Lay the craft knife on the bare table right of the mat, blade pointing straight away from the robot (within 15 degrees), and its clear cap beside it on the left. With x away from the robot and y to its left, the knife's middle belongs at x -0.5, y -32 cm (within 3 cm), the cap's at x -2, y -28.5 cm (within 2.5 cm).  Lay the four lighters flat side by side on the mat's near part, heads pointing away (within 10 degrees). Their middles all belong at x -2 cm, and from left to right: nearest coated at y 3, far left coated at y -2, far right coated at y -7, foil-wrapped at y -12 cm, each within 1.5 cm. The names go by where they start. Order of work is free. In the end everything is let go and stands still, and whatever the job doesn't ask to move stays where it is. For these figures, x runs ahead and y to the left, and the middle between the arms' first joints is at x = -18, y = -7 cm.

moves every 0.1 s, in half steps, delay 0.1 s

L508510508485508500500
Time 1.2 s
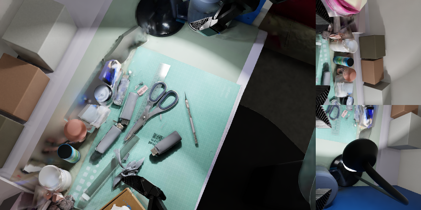C577 R514676346446582519527496596105e620626313 L468673241429555544552499585105e582608174

L517520518471518500500
L519518530469524500500e438518448
L519518530469524500500e429522451
L519520530469526500500
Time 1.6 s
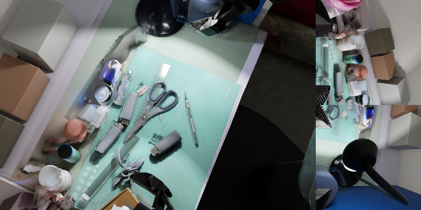C577 R514676346446582519527496596105e620626313 L471678243434564540561514578105e575610168

L519518532471526500500
L519518532471526500500
L519516532471528500500
L519516532473528499500
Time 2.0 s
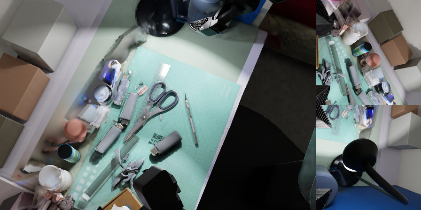C577 R514676346446582519527496596105e620626313 L475683247442574535574530560105e560616164

L517518533475530499500
L520520534474530497500
L519520530472530497500
L517518533474532497500
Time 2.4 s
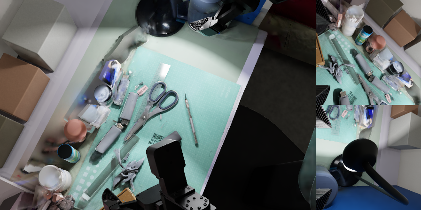C577 R514676346446582519527496596105e620626313 L480688252451582530585537537105e542624166

L517520531476534496500
L514520527476534496500
L515520525476534496500
L528526526473534493500e488530555
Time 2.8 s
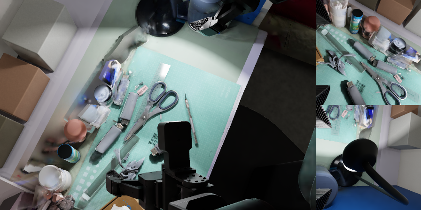C577 R514676346446582519527496596105e620626313 L482692257459587526591539512105e525629172

L535530530471538491500e466526557
L534532532471544491500e441516551
L527530530473544493500e437508544
L515524525478538494500
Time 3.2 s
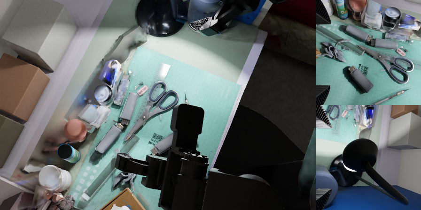C577 R514676346446582519527496596105e620626313 L489698262471594519593532483105e519632180

L515522523481536493500
L513522524484536494500e486504518
L516524522483536492500e496506518
L517526518483534490500
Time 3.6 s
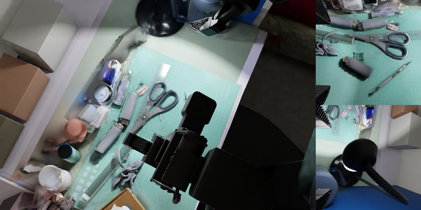C577 R514676346446582519527496596105e620626313 L493702267481597513586522455105e511632186

L514524521485534490500
L512520522487532489500
L511516518489526491500
L508512514492522494500
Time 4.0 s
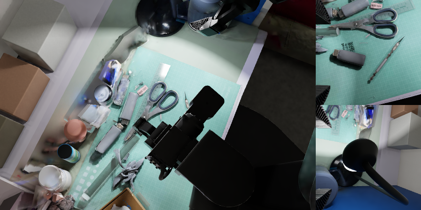C577 R514676346446582519527496596105e620626313 L497707270492599505575510434105e507633190

L504508507497512497500
L503506505497510497500
L506508507497512495500
L506510509497514495500
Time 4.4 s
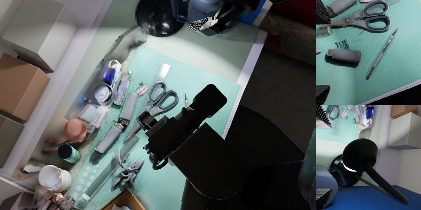C577 R514676346446582519527496596105e620626313 L498709272496600503568505427105e505632192

L506510509497514495500
L506508509495514495500
L502506506497510497500
L501502504
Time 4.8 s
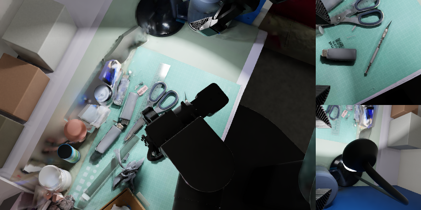C577 R514676346446582519527496596105e620626313 L500711274500600500561501421105e503632193

hold
hold
hold
L495530497498500501460
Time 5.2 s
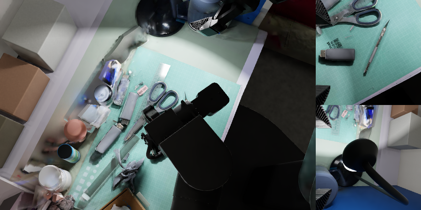C577 R514676346446582519527496596105e620626313 L500711274500600500560500420105e503632194

L495558497498500501460
L498546494498500501460
L503530495500500500460
L502528499500500500471
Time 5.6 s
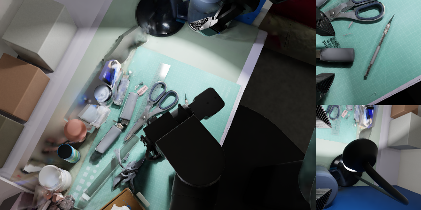C577 R514676346446582519527496596105e620626313 L499719274499600500560500420065e504633195

L503520497499500498460
L504506499499500498470
L502500501500498500481
L502500499500500500493
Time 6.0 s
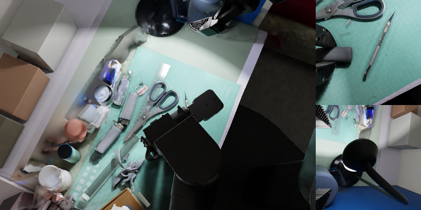C577 R514676346446582519527496596105e620626313 L499721274500600500560500420027e504633195

L502500499500500500494
L502500499500500500494
L502500499500500500494
L502490499500500500504
L502480499
L501456502
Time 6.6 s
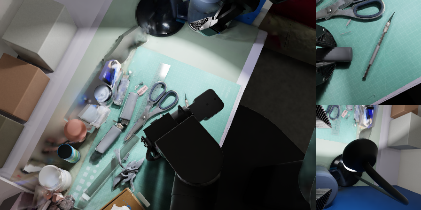C577 R514676346446582519527496596105e620626313 L499720273500600500560500420027e504633195

L499436502
L495454505
L495484505
hold
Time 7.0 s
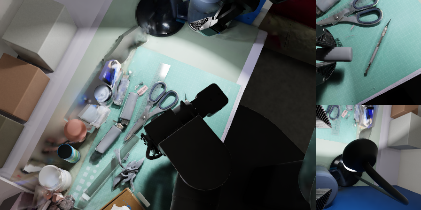C577 R514676346446582519527496596105e620626313 L500712274500600500560500420027e502632194

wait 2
L503500489500516500500
L509500479500530500500
L509500473500536500500
L510500477500538500500
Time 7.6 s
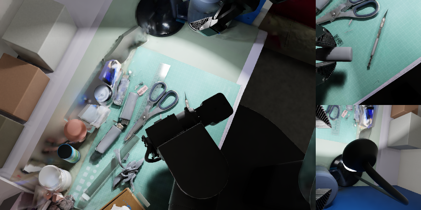C577 R514676346446582519527496596105e620626313 L501712271500600500548500412027e500630190

L510500475500538500500
L510500475500536500500
L510500475500536500500
L510502477500538500500
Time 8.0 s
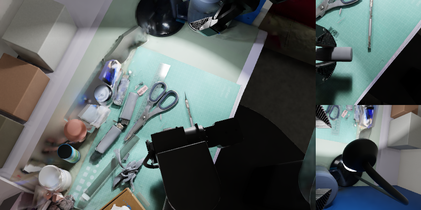C577 R514676346446582519527496596105e620626313 L503712266500600500524500403027e496625185

L510502477500538500500
L510502475500536500500
L510502475500536500500
L510504475500538500500
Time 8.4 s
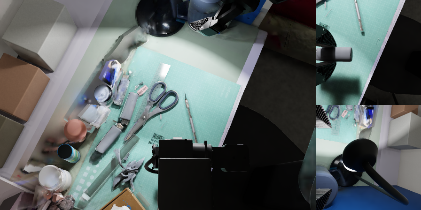C577 R514676346446582519527496596105e620626313 L505713261500600499497499400027e491621181

L509510479502538499500
L506516484500536500500
L501522487499530502500
L498522494501524502500
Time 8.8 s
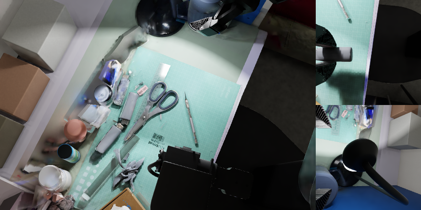C577 R514676346446582519527496596105e620626313 L507715256500600500471500404027e488617180

L501518498500518500500
L498512499500510500500
L499512502
L498514501
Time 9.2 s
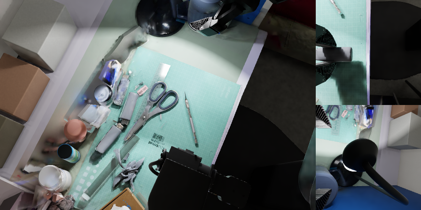C577 R514676346446582519527496596105e620626313 L507719256500600500462500408027e487617181

L500514500
L502514499
L504510501500502500514
L504504501500502500509
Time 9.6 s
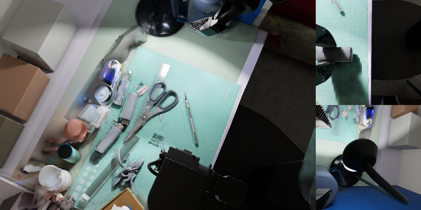C577 R514676346446582519527496596105e620626313 L507721256499600500461500408028e487618182

L504502499499500498507e509506495
Le509504495
hold
hold
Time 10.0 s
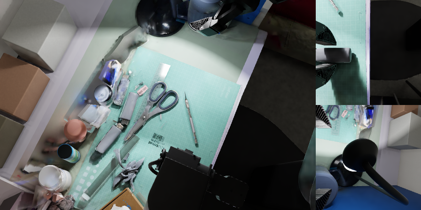C577 R514676346446582519527496596105e620626313 L507721256500600500461500408035e488619182

hold
hold
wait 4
L500476500
L500452500
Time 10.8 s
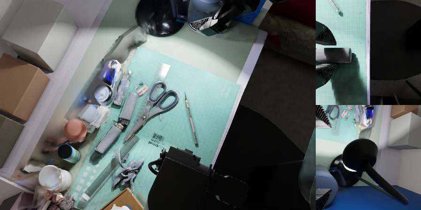C577 R514676346446582519527496596105e620626313 L507721256500600499461499408035e488618182

L506456523502516499500
L508474544502530501500
L510486553502536501485
L509490549500538500485
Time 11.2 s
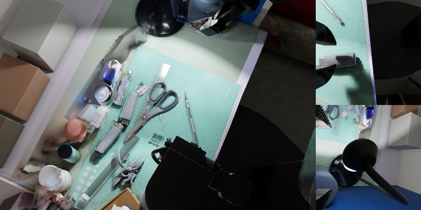C577 R514676346446582519527496596105e620626313 L509714261500600500449500414034e485618185

L509494549500538500488
L507496550501536502495
L509498549500536500500
L509498549500536500500
